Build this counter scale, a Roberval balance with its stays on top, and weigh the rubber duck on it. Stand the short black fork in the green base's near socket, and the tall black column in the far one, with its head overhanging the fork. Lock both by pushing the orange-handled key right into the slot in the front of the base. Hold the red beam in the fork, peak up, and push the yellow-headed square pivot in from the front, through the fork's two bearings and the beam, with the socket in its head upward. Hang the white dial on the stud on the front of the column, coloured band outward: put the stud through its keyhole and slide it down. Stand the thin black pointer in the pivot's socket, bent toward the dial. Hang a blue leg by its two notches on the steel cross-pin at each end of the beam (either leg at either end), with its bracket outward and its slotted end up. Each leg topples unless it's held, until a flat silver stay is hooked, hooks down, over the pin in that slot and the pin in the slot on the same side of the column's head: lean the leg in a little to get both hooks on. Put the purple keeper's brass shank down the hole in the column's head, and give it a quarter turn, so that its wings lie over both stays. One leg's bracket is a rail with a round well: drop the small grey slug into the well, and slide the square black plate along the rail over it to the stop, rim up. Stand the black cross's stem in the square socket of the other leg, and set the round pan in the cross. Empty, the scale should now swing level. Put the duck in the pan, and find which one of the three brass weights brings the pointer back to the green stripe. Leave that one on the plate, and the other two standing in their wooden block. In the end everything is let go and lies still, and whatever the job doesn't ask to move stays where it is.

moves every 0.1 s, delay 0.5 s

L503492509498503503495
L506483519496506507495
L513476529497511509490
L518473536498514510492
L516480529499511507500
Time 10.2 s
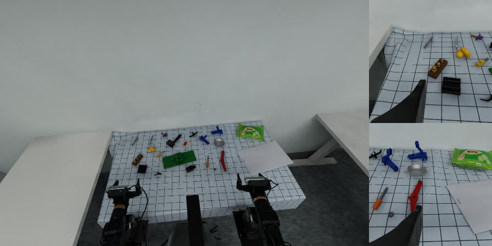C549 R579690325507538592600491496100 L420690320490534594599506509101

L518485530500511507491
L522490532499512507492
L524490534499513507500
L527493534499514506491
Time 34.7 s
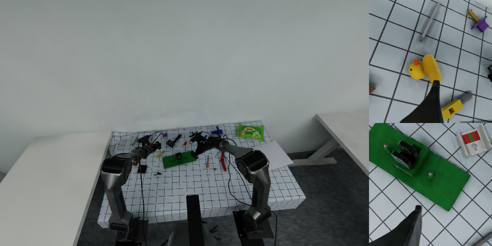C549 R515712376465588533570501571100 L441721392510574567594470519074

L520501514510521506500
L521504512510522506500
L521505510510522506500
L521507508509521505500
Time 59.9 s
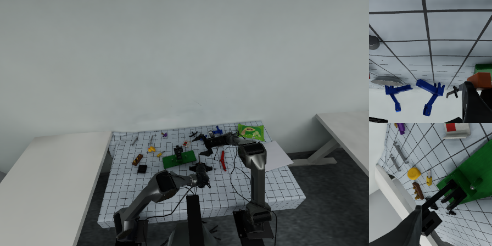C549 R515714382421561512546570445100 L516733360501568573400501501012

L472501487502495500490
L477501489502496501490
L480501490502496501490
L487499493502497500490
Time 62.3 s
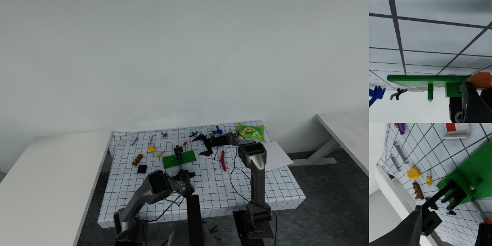C549 R515714382421561512546570445100 L489737352484565574402498481012

L498499502
L498499501
L498500503500498499490
L498500505
L498500506501497499490
L498501506500497499490
L498501507500497499490
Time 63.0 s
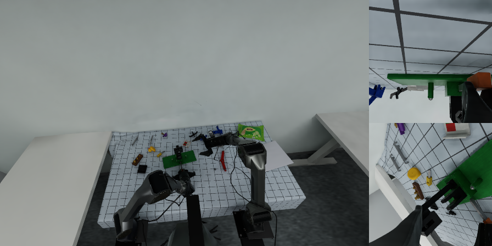C549 R515714382421561512546570445100 L489737352484565574402498480012

L498501508500497499490
L498501509
L498500509
L499499507
L499500507
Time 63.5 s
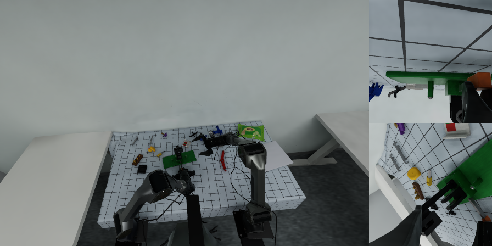C549 R515714382421561512546570445100 L489737354483565574402500478012

L498500509
L498499508
L498499509
L498499509
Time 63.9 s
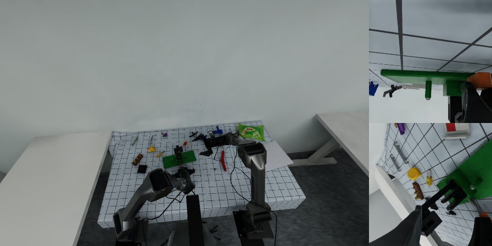C549 R515714382421561512546570445100 L488738356482565574403501475012

L498499509
L498500509
L498500509
L498500508
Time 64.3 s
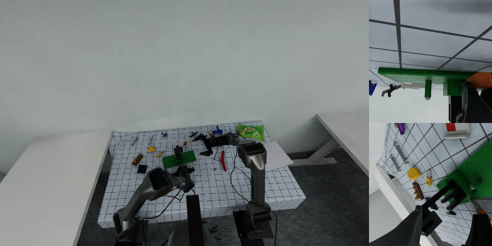C549 R515714382421561512546570445100 L487738359482565574403501475012

L498499508
L498499509
L498500509
L498500509
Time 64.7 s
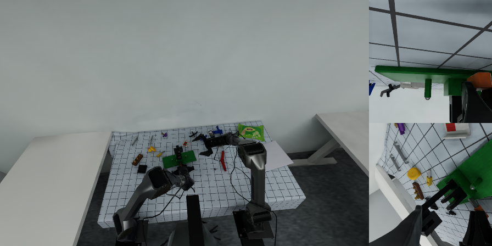C549 R515714382421561512546570445100 L487738361481565574403501475012

L498499509
L499499508
L498499509
L498499509
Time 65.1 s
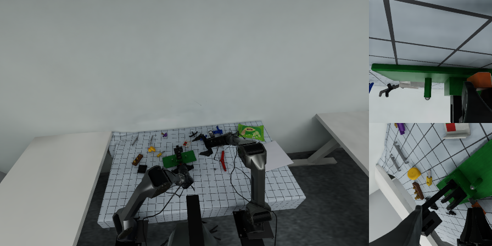C549 R515714382421561512546570445100 L486738363482565574403501475012

L498499508
L497498508
L496497509
L496497508
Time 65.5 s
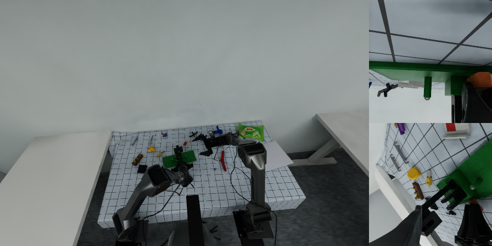C549 R515714382421561512546570445100 L486738365481565574403501475012

L495496508
L493495510
L493495511
L500500500
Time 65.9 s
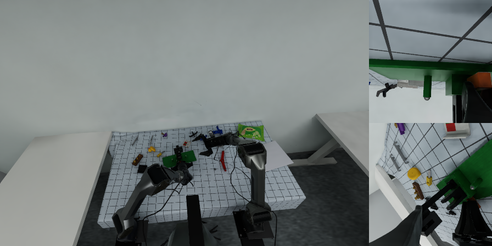C549 R515714382421561512546570445100 L485738368482565574403501475012

hold
hold
hold
L500499501500500500514
L500499501500500500513
L499499501500500500510
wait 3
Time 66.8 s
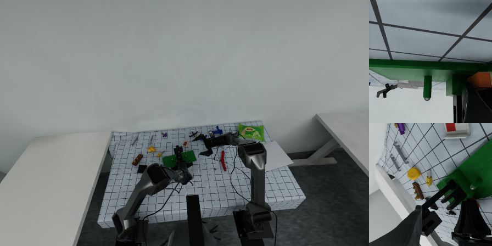C549 R515714382421561512546570445100 L485738368482565574403501476019

L503494491
L505487483
L501483480499499499500
L499482478499497499500
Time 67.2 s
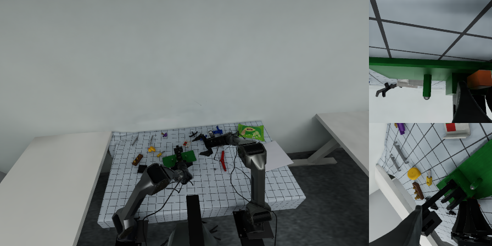C549 R515714382421561512546570445100 L485737368482565574403501475024

L490483482499492497500
L483483486498489496500
L475482488498485494500
L471482488497482493500
L468483487497479492500
L466484486497478492500
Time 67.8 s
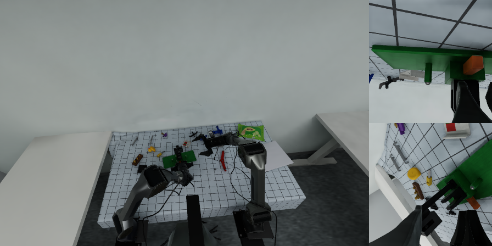C549 R515714382421561512546570445100 L485731363481565574404503473024

L466485484496478491500
L467486483496478491500
L468488482495478491500
L470489482495478491500
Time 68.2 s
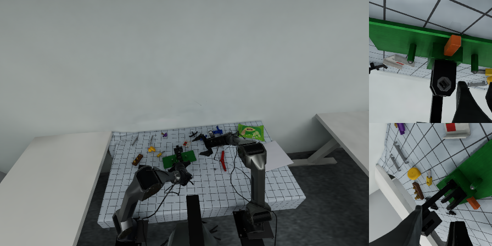C549 R515714382421561512546570445100 L478725360474568569411510456024

L472491481495478490500
L474492480495478490500
L477493479495478489500
L479493479494478489500
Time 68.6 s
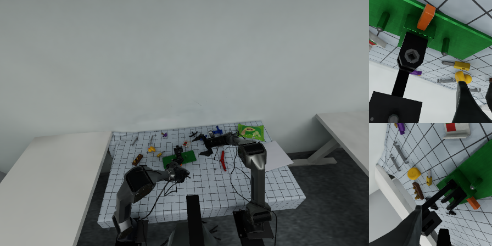C549 R515714382421561512546570445100 L469719356465573559425517436024

L482494479494478489500
L484495480494478489500
L487496482494479489500
L490495483495479488500
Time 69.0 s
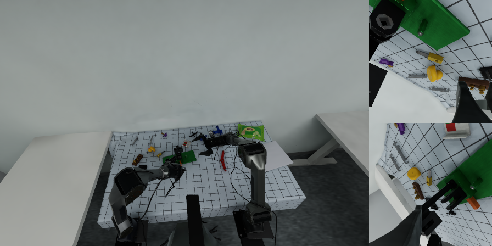C549 R515714382421561512546570445100 L461715351461579547445521419024

L493495486495479487500
L497494488496479487500
L500494492496479486500
L503493495496479486500
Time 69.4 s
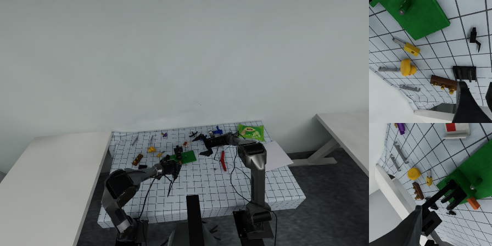C549 R515714382421561512546570445100 L455713346460586533468521408024

L505494500496478486500
L506494503497478486500
L508495509497479486507
L508497514497479486507
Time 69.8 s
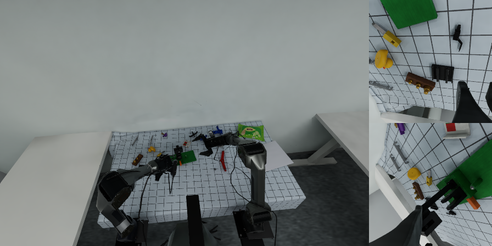C549 R515714382421561512546570445100 L453711342465591521492519402024

L509500523497479487506
L508503530497478487500
L507507536497480489500
L505511539498482490500
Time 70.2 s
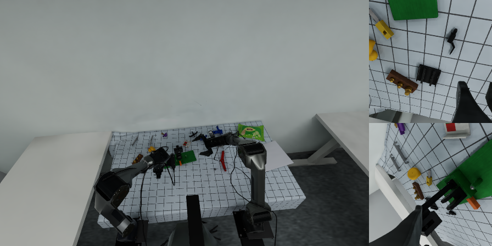C549 R515714382421561512546570445100 L453709344475596511517515403027

L504511533499486492500
L502514533499488494500
L500516535499488495500
L500518535499489495500
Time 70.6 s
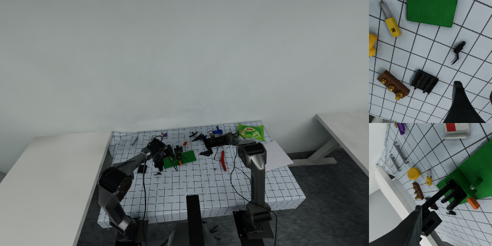C549 R515714382421561512546570445100 L454709353486599504541509409032

L498521534499489495500
L496524534500490496500
L496524532500491497500
L498518523500494497500
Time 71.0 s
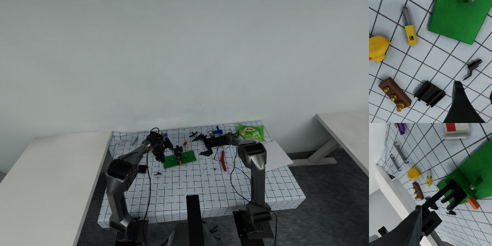C549 R515714382421561512546570445100 L453713365491600501553506415032

L499515518500495497500
L500514516500496498500
L500514515500496498500
L500513513500496498500
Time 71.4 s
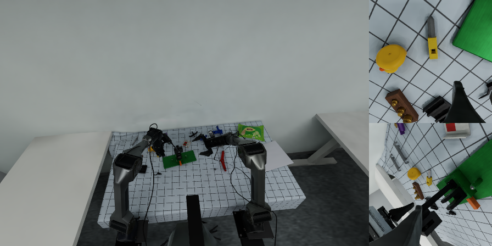C549 R515714382421561512546570445100 L450722377494600499562503421032

L500511510500497498500
L500508509500497498500
L501507508500497498500
L502506508501497498500
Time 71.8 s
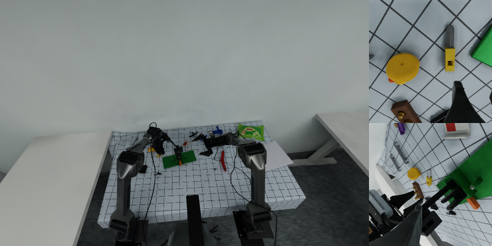C549 R515714382421561512546570445100 L449726382494600499564503423032

L502507507501497498500
L502507507501497498500
L502505506501498498500
L503502505501498498500
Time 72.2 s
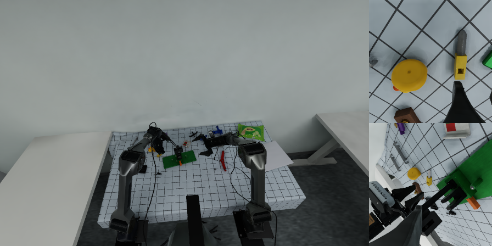C549 R515714382421561512546570445100 L447729385494600498566502425032

L504501504
L504500503
L504501502
L504501502
